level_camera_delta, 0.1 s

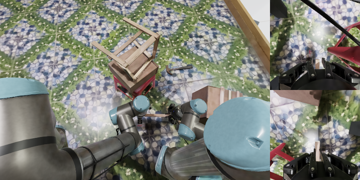R 213 871 140, -27 96 1, -4 0 -100, 16. L 19 854 143, -1 100 0, 2 0 100, 42. Camera 1056, -1 93 36, 100 1 0

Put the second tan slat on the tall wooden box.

R579471498499525499484 L424448502500500500526
